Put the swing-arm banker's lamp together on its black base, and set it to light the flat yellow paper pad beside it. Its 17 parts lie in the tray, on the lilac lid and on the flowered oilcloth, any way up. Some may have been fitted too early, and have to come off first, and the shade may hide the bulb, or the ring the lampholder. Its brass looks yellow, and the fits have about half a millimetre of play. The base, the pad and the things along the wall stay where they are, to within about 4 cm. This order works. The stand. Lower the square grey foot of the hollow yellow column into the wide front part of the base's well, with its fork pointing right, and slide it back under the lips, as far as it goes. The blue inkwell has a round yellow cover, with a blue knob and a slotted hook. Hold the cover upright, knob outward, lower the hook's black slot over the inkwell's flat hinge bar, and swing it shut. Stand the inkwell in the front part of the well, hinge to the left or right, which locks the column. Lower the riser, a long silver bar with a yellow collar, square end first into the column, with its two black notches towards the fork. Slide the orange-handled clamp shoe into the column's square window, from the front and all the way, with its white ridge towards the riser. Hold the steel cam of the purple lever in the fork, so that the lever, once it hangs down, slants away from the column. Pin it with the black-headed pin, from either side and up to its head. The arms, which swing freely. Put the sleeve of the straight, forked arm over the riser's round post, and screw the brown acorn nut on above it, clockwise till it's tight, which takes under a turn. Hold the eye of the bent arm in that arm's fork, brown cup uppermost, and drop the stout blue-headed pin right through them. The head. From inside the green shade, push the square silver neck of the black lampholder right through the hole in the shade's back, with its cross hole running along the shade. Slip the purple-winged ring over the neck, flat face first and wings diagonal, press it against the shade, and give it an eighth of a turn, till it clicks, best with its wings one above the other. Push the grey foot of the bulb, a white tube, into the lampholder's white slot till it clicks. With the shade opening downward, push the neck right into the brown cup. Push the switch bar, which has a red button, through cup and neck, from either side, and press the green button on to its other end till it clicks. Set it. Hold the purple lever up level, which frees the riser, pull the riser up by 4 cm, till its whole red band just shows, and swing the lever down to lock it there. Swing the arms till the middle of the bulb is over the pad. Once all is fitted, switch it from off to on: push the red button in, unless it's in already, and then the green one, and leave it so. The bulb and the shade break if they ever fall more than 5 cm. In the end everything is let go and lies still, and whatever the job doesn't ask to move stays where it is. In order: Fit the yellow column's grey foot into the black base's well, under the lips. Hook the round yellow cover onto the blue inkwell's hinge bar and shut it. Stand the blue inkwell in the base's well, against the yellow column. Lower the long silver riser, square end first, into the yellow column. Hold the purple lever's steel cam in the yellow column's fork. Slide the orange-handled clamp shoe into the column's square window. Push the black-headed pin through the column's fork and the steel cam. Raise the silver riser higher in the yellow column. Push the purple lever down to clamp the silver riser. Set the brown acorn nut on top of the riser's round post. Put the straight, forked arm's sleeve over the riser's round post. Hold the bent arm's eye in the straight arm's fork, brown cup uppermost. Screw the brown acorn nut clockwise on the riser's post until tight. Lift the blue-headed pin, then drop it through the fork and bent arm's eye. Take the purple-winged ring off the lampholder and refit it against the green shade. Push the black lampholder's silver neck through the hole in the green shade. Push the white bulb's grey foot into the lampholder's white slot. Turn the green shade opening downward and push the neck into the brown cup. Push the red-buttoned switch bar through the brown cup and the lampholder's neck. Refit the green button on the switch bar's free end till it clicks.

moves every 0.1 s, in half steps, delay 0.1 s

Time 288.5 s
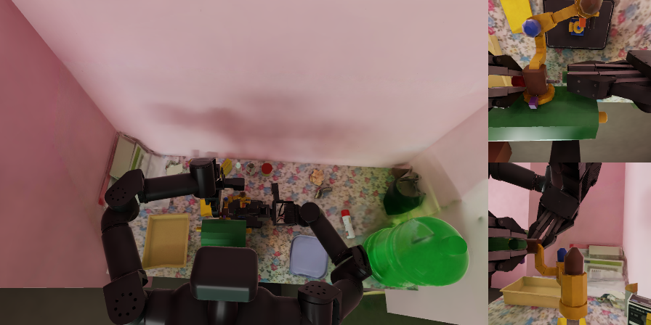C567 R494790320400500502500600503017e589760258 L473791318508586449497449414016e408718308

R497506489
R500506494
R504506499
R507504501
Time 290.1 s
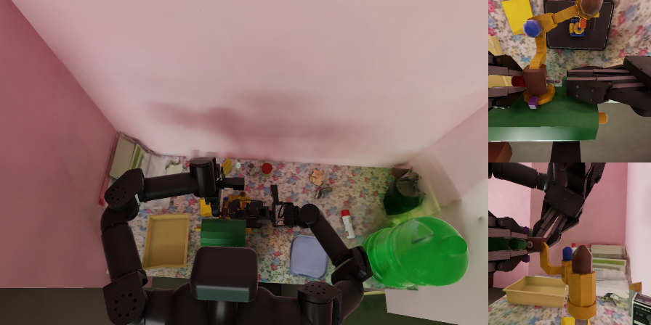C567 R493791318400501502501600503017e590761257 L473791319508586449497450414016e408717308

hold
R499502501
R497502503499502501490
R493502501
R489500500
R489498500
R486498500
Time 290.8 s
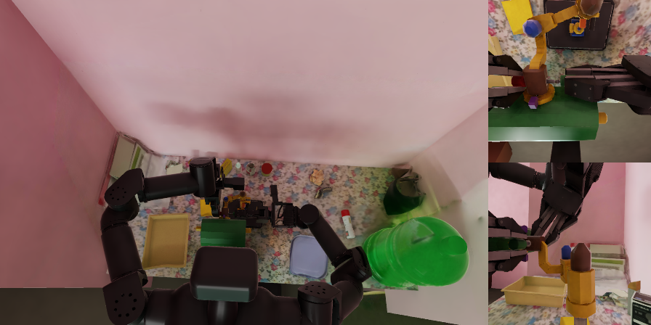C567 R493791318400501503501600502017e589761257 L473791319508586449497450414016e408717308

R486498500
R484500499
R483500500
R483500500
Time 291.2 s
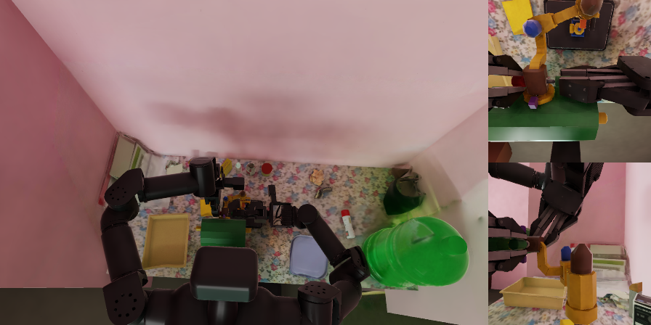C567 R490791318400500503500600502017e588762258 L473791319508586450498450414016e408717308

R483500500
R486500500
R489500500
R490500499
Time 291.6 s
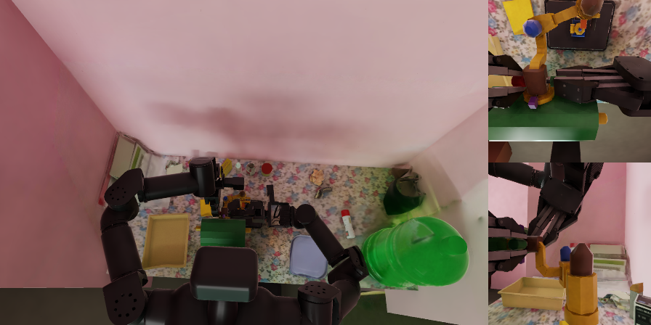C567 R489791318400501503501600502017e587762258 L473791319508586450498450414016e408717308

R492500500
R493500499
R492500497 L503500497
R493500499 L503500497
R493500499 L503500497
R492498497 L503500497
R492500497 L503500497500500500514
R492500497 L503500497500500500508
R492500497 L507500496500500500506
R496500499 L507500496
